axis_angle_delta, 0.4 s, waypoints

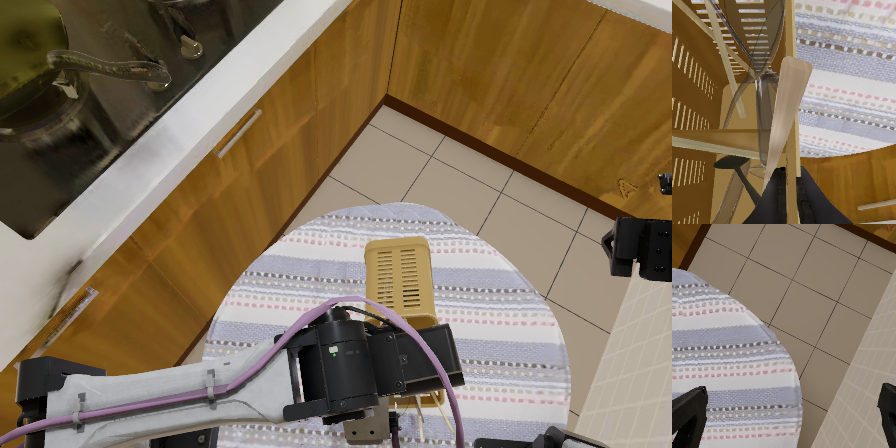R 271 -363 302, 46 -2 -89, -2 -100 2, 90. L 130 -27 230, 30 -15 -94, -10 98 -19, 4. Camera 31 13 854, 40 3 -92, 7 -100 0

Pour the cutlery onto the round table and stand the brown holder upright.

right position: 0.0 0.0 0.0
left position: 0.5 0.7 -3.7; rotation: 0.63 -0.59 -0.50 24.2; gripper: 0.0
